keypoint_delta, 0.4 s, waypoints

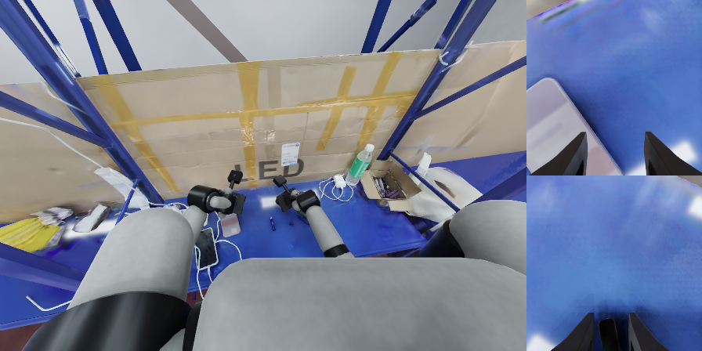R 69 635 449, -42 78 46, 78 4 63, 19. L -103 541 376, 18 83 53, 96 -2 -29, 32. Base. Camera 652, 0 72 70, 100 1 0

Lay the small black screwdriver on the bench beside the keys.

R507483501499497503507496508 L500500500505500498496501501 B500500500
